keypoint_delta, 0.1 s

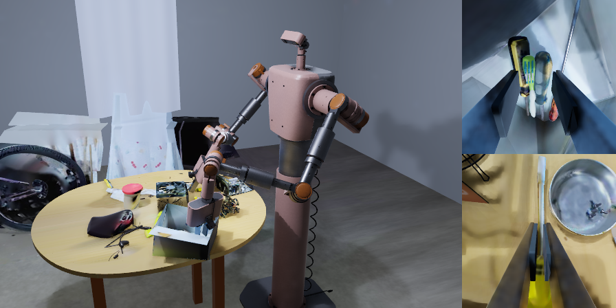R -190 855 1840, -48 87 0, -23 -12 97, 5. L -112 815 1358, -15 97 17, -72 1 -69, 30. Camera 872, 0 34 94, 100 0 0

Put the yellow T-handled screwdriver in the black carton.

R500496501499499506501500496 L500475500496500497503500504
